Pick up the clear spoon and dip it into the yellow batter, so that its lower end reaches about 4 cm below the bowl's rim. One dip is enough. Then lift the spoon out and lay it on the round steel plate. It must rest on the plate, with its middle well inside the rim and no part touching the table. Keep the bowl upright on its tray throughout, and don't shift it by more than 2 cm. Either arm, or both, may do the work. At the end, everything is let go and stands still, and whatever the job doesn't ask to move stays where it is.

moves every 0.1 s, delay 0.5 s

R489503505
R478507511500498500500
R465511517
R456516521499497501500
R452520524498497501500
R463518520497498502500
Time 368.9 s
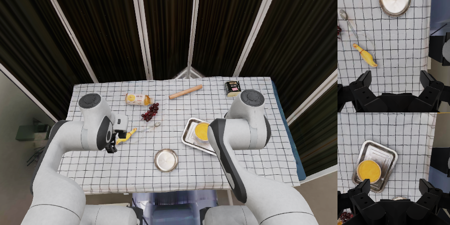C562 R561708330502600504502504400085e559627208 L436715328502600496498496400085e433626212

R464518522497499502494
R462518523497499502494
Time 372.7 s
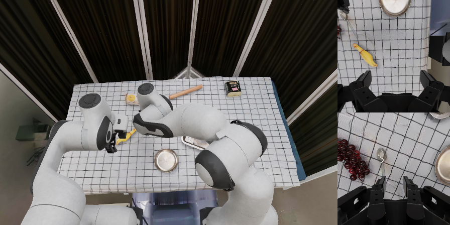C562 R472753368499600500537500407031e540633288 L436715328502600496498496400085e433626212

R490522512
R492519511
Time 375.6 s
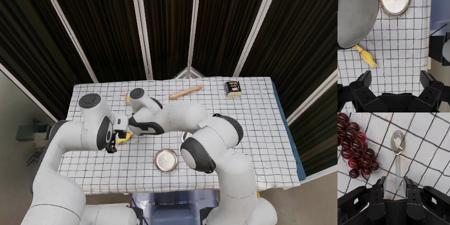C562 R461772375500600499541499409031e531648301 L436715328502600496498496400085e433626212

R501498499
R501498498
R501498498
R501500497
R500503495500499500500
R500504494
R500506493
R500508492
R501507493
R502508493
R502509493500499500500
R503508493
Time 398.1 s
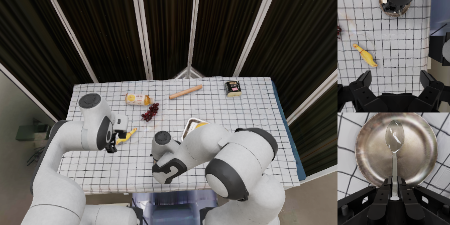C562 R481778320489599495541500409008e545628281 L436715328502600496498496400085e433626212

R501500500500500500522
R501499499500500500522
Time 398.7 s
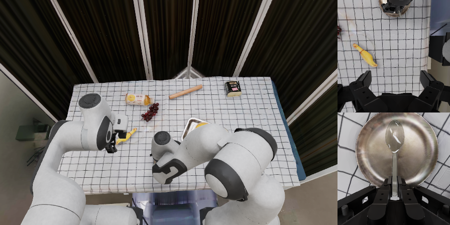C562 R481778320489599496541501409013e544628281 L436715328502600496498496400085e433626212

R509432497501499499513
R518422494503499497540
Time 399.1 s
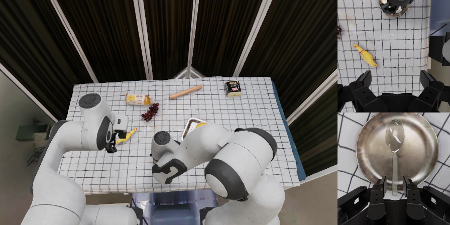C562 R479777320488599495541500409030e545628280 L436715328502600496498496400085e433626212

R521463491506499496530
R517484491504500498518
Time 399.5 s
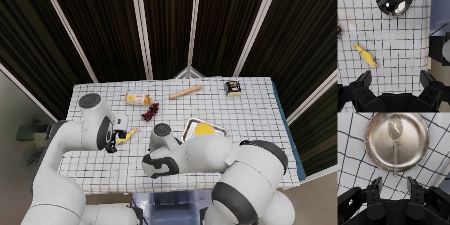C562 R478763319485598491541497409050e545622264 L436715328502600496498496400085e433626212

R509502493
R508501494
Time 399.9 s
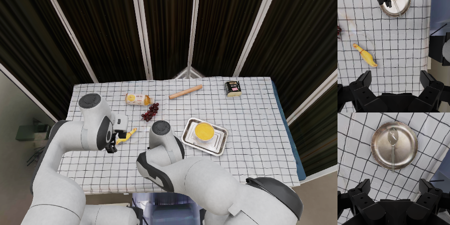C562 R481750319490599496541500409085e543620244 L436715328502600496498496400085e433626212

R507500494
R507500494
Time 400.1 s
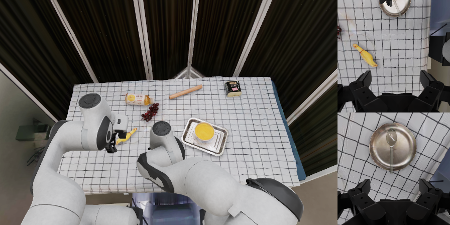C562 R482751318490599496541500409085e543620243 L436715328502600496498496400085e433626212

R507500494
R507500495
R506498497
R504497499
R502497500
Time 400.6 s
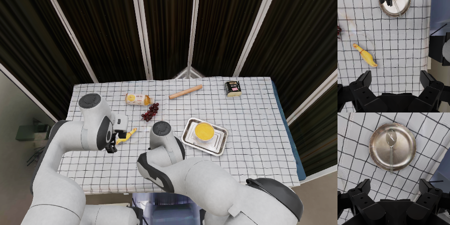C562 R482751318490599495541500409085e543620243 L436715328502600496498496400085e433626212

R501497500
R501498499
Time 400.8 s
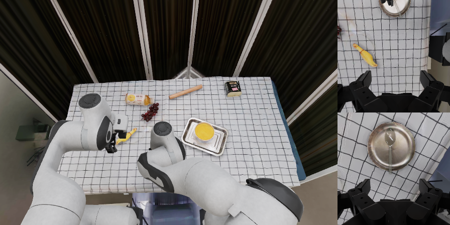C562 R482751317489599494542499409085e543620243 L436715328502600496498496400085e433626212

R501498499
R501498499
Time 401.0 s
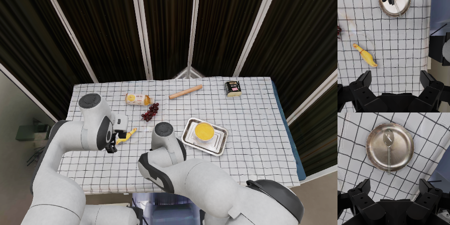C562 R483752317489599494542499409085e543620242 L436715328502600496498496400085e433626212

R501498499
R501497500
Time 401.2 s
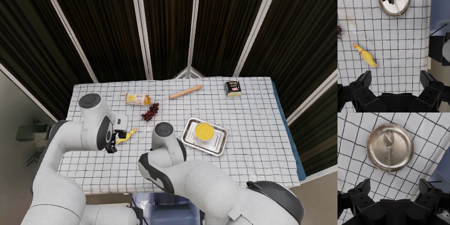C562 R483751317490599495542500409085e543620242 L436715328502600496498496400085e433626212

R501498500
R501498500
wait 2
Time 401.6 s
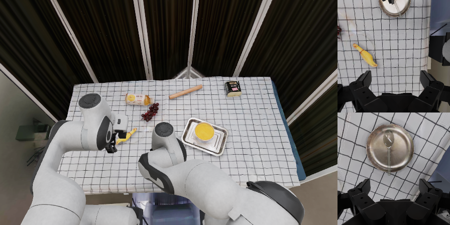C562 R484751317490599495542500409085e543620242 L436715328502600496498496400085e433626212

hold
hold
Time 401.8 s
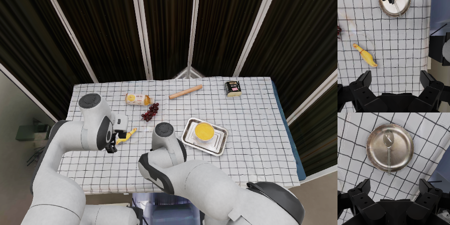C562 R484751317489599495542500409085e543620241 L436715328502600496498496400085e433626212

hold
hold
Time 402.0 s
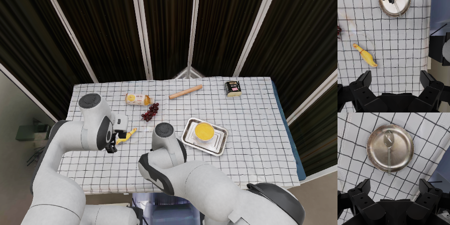C562 R484751317490599496541500409085e543620240 L436715328502600496498496400085e433626212

hold
hold
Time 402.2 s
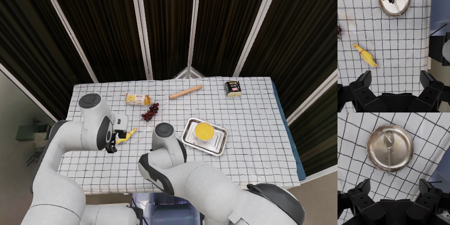C562 R484751317490599496541500409085e543620240 L436715328502600496498496400085e433626212

hold
hold
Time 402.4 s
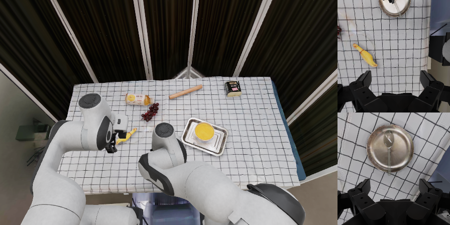C562 R484751317489599496541501409085e543620240 L436715328502600496498496400085e433626212

hold
hold
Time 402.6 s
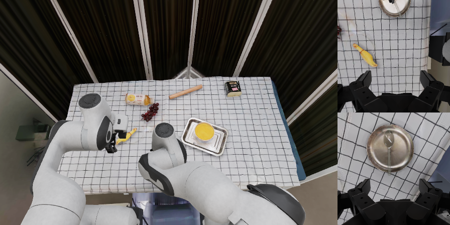C562 R484751317490599496541501409085e543620240 L436715328502600496498496400085e433626212

hold
hold
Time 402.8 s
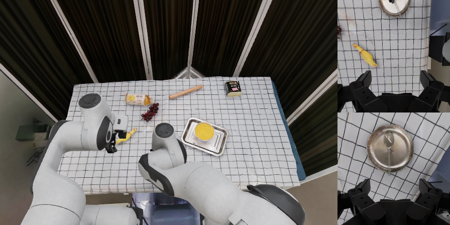C562 R484751317490599496541501409085e543620240 L436715328502600496498496400085e433626212

done
